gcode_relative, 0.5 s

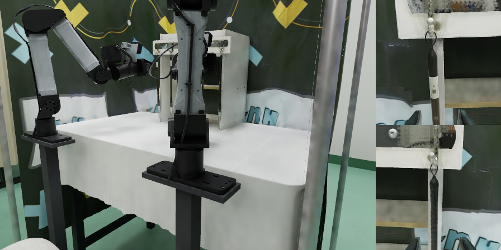R 375 -139 274, 98 8 17, 8 -100 2, 24. L 395 186 265, 98 3 19, 3 -100 -2, 23. Camera -443 -601 237, 81 55 -20, 57 -82 1

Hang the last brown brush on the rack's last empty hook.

T1 G91 G1 X0.0 Y0.0 Z0.0 A0.0 B0.0 C0.0 S24.3
T2 G91 G1 X-14.4 Y-0.5 Z-2.4 A0.0 B0.0 C0.0 S24.4
